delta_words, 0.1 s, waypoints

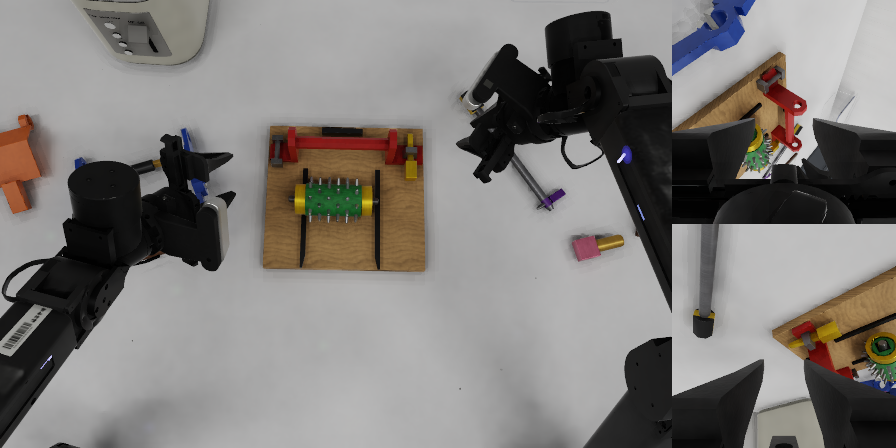R 183 663 285, -45 87 20, -57 -11 -82, 35. L -137 647 219, 53 57 63, 5 -76 65, 53. Camera 759, 0 97 24, 100 0 0

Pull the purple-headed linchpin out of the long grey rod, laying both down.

R right 50 down 2 away 18 tipnear 4 cw 17 tipright 10 close 1 L left 19 up 28 near 2 tipaway 15 ccw 5 tipleft 2 open 1
